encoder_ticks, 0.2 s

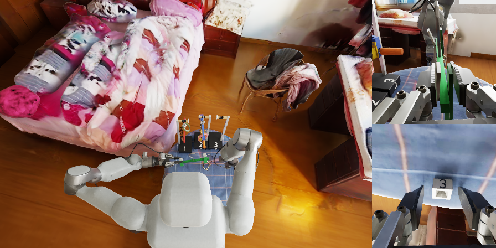R joints 43 76 -145 91 66 -31 -20, 401 -388 23, -2 -48 -88, 100 4 -5, 43. L joints -20 -26 95 -103 -76 -33 41, 367 39 274, 10 -99 -11, -99 -11 10, 17. Camera -100 -13 1442, 53 2 -84, 2 -100 -1
2536,2918,398,3087,2801,1701,1818,43,1821,1753,3125,880,1188,1669,2509,17

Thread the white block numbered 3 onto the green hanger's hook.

2535,2916,395,3086,2795,1706,1819,0,1821,1753,3125,880,1188,1669,2509,0
